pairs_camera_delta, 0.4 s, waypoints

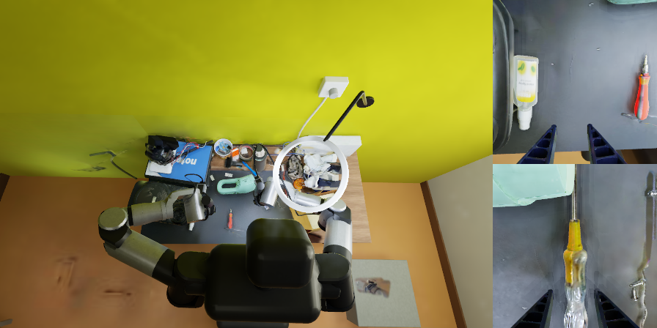R 96 200 1296, -8 23 97, 91 -38 16, 37. L -201 227 1150, -1 23 97, 100 2 1, 29. Camera 1308, 1 -36 -93

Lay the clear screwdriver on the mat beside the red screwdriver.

R: position x=+2 y=+5 z=+13 rotation rx=-0.2 ry=+0.3 rz=+0.0 grip=-37 | L: position x=+0 y=+0 z=+0 rotation rx=-0.1 ry=+0.0 rz=+0.0 grip=+1
